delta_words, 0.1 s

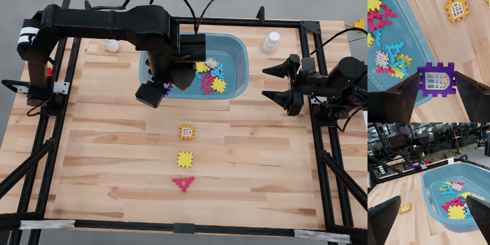R 239 613 329, -98 12 16, 19 23 95, 80. L -51 619 320, 1 100 0, -45 0 -89, 44. Camera 778, 0 95 32, 100 -1 0

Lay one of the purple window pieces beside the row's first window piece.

L right 10 down 45 near 35 tipaway 1 cw 8 close 7
